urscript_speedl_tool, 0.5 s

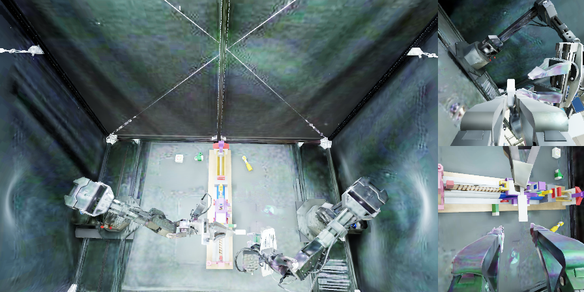R 136 924 90, -50 75 43, 1 -50 87, 29. L 64 953 120, 100 4 0, 3 -86 -51, 8. Camera 1216, 2 89 45, 100 -2 0

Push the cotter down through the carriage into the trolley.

speedl(in_tool([0.000, -0.002, -0.002, 0.01, 0.01, 0.00]), a=5) # right
rq_move(128) # right
speedl(in_tool([0.000, 0.000, 0.005, -0.03, 0.05, -0.07]), a=5) # left
rq_move(255) # left
